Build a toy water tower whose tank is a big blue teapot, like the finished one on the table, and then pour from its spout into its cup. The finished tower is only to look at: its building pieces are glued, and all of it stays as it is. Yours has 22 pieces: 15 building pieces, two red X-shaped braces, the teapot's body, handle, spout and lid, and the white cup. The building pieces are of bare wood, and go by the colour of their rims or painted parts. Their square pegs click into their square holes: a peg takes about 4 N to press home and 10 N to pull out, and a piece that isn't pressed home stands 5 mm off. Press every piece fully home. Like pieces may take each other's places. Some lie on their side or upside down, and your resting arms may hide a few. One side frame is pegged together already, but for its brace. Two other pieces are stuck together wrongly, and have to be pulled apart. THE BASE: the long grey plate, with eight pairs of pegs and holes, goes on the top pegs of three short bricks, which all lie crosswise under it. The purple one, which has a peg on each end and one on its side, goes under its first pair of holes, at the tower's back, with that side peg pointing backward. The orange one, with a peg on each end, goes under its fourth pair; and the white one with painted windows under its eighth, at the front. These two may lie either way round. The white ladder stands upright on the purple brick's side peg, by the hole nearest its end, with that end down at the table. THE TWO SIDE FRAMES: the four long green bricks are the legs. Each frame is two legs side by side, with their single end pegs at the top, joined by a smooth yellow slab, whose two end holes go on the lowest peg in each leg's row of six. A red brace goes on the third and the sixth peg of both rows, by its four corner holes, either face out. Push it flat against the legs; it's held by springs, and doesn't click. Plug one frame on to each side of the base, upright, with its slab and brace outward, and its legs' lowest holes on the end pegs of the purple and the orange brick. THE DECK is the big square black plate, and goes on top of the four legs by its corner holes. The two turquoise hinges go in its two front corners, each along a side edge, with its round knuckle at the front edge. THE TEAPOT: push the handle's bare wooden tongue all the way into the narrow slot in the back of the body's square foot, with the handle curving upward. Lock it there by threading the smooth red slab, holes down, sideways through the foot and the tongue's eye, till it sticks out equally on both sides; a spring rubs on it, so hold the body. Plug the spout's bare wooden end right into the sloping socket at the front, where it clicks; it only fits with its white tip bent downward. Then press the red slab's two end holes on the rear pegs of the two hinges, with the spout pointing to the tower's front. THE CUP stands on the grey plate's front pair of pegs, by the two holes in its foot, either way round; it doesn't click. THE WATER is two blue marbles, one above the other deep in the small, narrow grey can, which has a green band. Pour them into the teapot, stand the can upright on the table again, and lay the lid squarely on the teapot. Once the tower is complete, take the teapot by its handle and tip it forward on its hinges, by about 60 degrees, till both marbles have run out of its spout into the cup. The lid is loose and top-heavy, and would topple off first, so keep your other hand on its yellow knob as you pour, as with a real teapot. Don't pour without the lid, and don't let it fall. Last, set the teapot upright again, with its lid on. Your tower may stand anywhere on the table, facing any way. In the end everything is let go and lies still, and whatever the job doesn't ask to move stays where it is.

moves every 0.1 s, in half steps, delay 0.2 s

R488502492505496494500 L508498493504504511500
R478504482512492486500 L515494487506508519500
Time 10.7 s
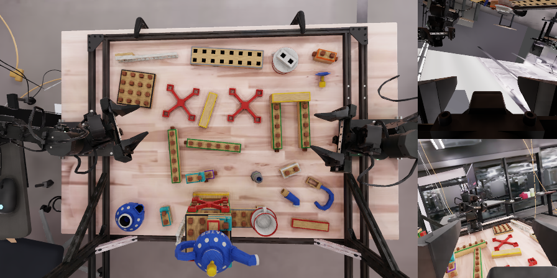C587 R558650255405481526522520595080 L447661265593503535465526590080

R451512467517484470500 L539498475512516535500
R431524455522478460500 L556504467516522550500
R416546454518474453500 L575512461516528554472
R410562456513474451500 L582524460511528554472
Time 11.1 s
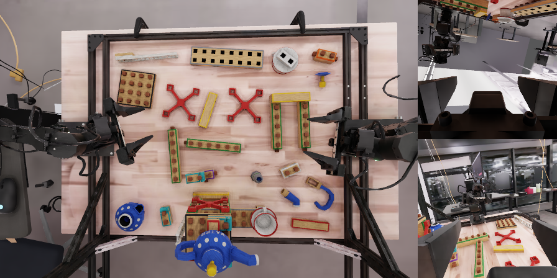C587 R552651251402492517516510598080 L452660262594518529468515594080

R409584464507476450500 L591548460508528557482
R411596468502476450500 L595562460506528556500
R434588481498482459500 L596588463501528556500
R455566487496486471500 L595598464499528553500
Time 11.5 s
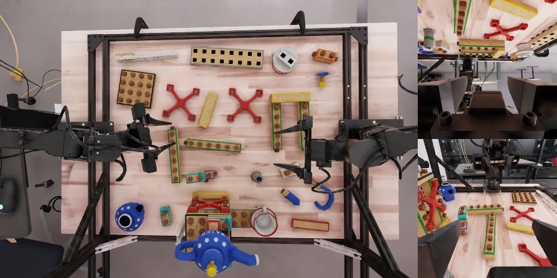C587 R534665243404526500500499600080 L469668254583554514485497599052

R478538494498494486500 L582618469493526550500
R493512496 L571624473492522547500
L545594480493516532500
L524558487495510520500
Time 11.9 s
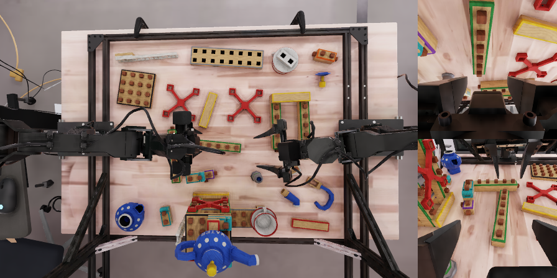C587 R526677240410543491491502600080 L486689248560580499505498600052

L510524494498504508500
L504508497
hold
hold
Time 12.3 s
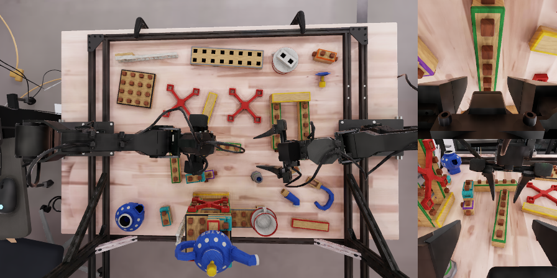C587 R526677240410543492491501600080 L491700245549587493510502599052

hold
L504518500
L511534501
L514548498
L517552497499500497500
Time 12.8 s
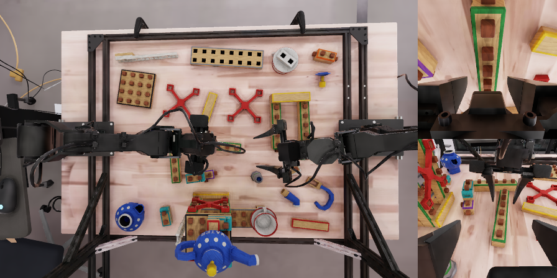C587 R526677240410543492492501600080 L491702245548587493511502599052

L510538498
L504518500
L502506501502500501464
L500502500502500501464
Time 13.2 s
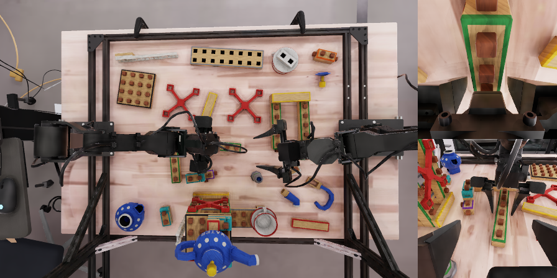C587 R526677240410543492492501600080 L494710245550587493511502599052

L501500498500502500477
L500500500500500500486
L500500500500500500486
L501500498500500500486
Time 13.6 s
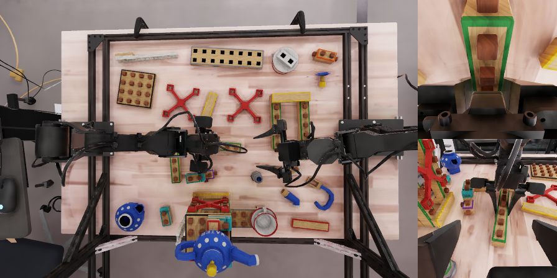C587 R526677240410543492492501600080 L494710245549587493511501599031

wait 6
L496484500500502500490
L492468498500506500490
L464440487503520504490
L437422478504534506490
L405414471505548507490
L384420468505554509490
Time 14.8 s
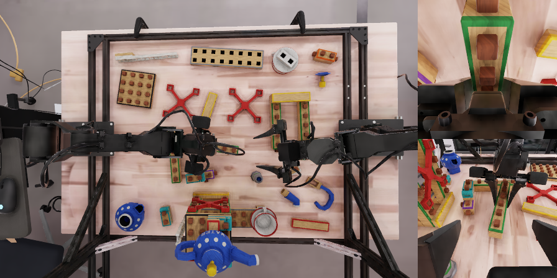C587 R526677240410543492492501600080 L489702244547588490519501598031

L371434468504556506490
L367450468502556505490
L367492468499558502490
L368530469497558501490
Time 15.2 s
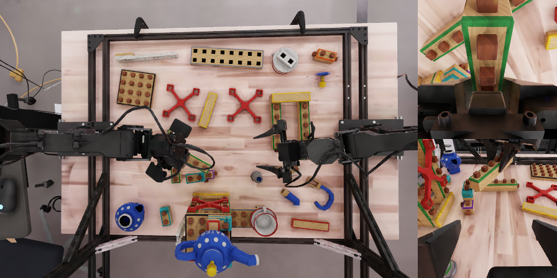C587 R526677240410543492492501600080 L467687237537590476553500585031

L370560470496556500490
L374572471495556497490
L390578475493550496490
L406576478492544494490
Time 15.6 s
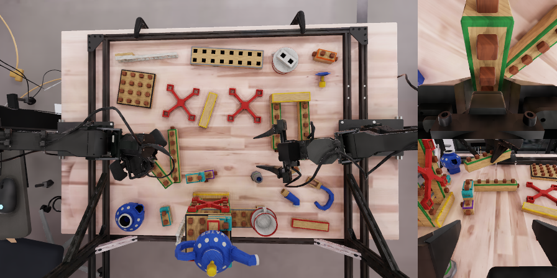C587 R526677240410543492492501600080 L440693231524589462582502557031

L444560488495526496490
L474548494496512498490
L495528497
L496518498
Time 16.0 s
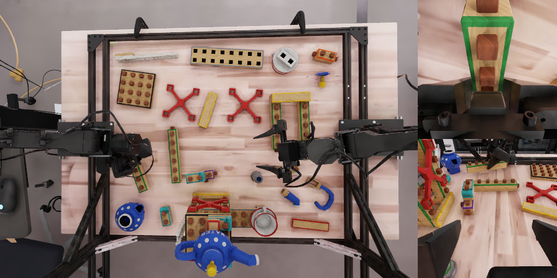C587 R526677240410543492492501600080 L424706228516587453594501535031

L498508499
hold
hold
hold
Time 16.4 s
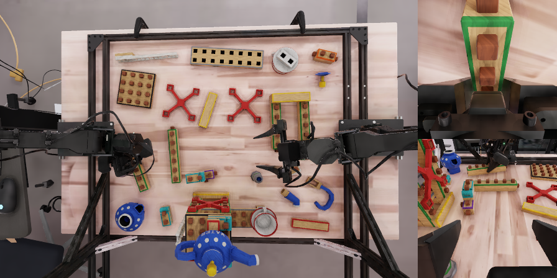C587 R526677240410543492492501600080 L424709227516586452594502534031

L501504503501500498490
L503510504502502496490
L501508503
L499504502
hold
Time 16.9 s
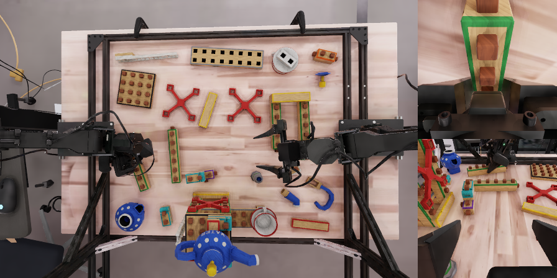C587 R526677240410543492492501600080 L424710228517586452594500534031

hold
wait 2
L500502500502500501514
L500502500502500501514
L500498500500500500511
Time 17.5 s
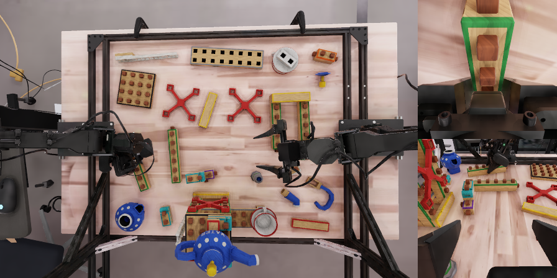C587 R526677240410543492492501600080 L424711228517586453594500533032

L502494501
L502468501
L499446502
L497438501
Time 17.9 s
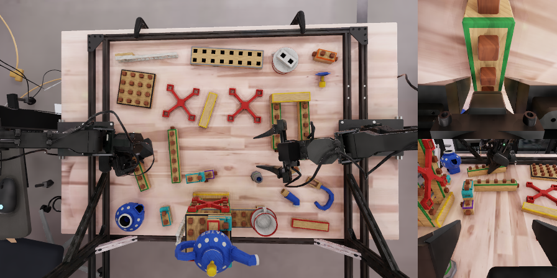C587 R526677240410543492492501600080 L424709228517586453594499534043

L496442503
L500464500
L500486500
hold
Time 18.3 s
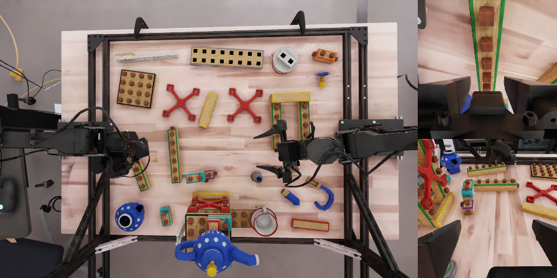C587 R526677240410543492492501600080 L424699228517587453594500534043

hold
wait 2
R477498497501494498500 L519492507510504503508
R453496495501488498500 L535486515519506507508
R411504496504480497500 L577480525534514508505
